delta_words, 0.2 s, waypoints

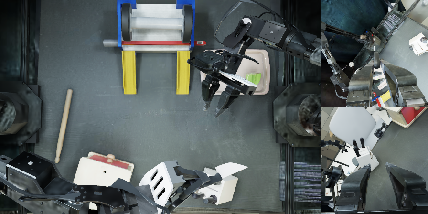R 139 663 9, -35 34 -87, -59 64 49, 27. L 81 473 -120, 88 47 1, -36 69 -62, 11. Camera 854, 1 100 3, 100 -1 0

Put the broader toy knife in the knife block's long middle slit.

R tipaway 0 open 1 L down 6 near 20 tipnear 11 ccw 2 tipleft 3 close 11
